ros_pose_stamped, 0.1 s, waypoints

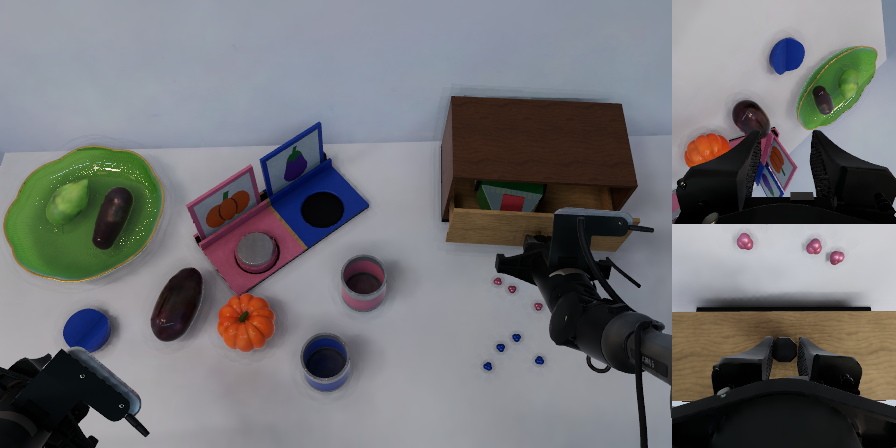R 401 -274 82, 78 -7 -63, 9 100 0, 22. L 192 320 193, 64 12 -76, 51 68 53, 38. Camera 3 2 855, 49 1 -87, -1 -100 -2
right_pose: {position: {x: 0.4014, y: -0.2744, z: 0.0816}, orientation: {x: 0.042, y: 0.900, z: -0.018, w: 0.433}}
right_gripper: {position: 0.0221}
left_pose: {position: {x: 0.1918, y: 0.3203, z: 0.1934}, orientation: {x: 0.352, y: 0.870, z: 0.184, w: 0.291}}
left_gripper: {position: 0.0375}

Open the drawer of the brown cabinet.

right_pose: {position: {x: 0.3339, y: -0.2687, z: 0.0768}, orientation: {x: 0.044, y: 0.905, z: -0.017, w: 0.423}}
right_gripper: {position: 0.0044}
left_pose: {position: {x: 0.1914, y: 0.3204, z: 0.1938}, orientation: {x: 0.353, y: 0.872, z: 0.179, w: 0.288}}
